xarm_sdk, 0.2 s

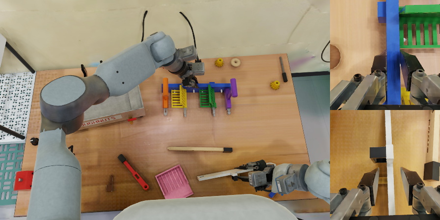R 222 -245 42, 22 54 -81, 94 11 33, 30. L 579 -134 51, -1 -50 -87, -100 5 -2, 16. Camera 101 26 965, 38 -2 -92, -6 -100 0
right.set_servo_cartesian([222.0, -244.7, 42.3, 158.2, -28.7, 107.9])
right.set_gripper_position(255)
left.set_servo_cartesian([579.0, -133.6, 51.4, -179.0, -30.0, -93.4])
left.set_gripper_position(134)

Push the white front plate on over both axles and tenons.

right.set_servo_cartesian([222.0, -244.8, 40.2, 158.4, -28.2, 107.7])
right.set_gripper_position(0)
left.set_servo_cartesian([578.9, -133.6, 51.4, -179.0, -30.0, -93.4])
left.set_gripper_position(0)
